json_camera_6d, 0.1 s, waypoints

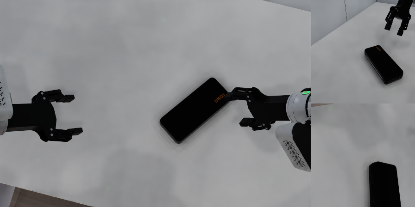R 170 12 962, -60 3 80, -52 -77 -36, 61. L -162 22 897, 73 -2 68, 28 93 -26, 61. Camera 1034, 0 -29 -96
{"right": {"position": [0.170, 0.012, 0.962], "rotation": [-0.609, 0.634, -0.476, -0.524, -0.773, -0.358], "gripper": 0.061}, "left": {"position": [-0.162, 0.022, 0.897], "rotation": [0.627, -0.379, -0.681, 0.275, 0.925, -0.261], "gripper": 0.061}}

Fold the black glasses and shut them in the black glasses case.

{"right": {"position": [0.170, 0.011, 0.961], "rotation": [-0.607, 0.633, -0.481, -0.524, -0.773, -0.357], "gripper": 0.062}, "left": {"position": [-0.161, 0.022, 0.897], "rotation": [0.627, -0.378, -0.681, 0.274, 0.926, -0.261], "gripper": 0.062}}
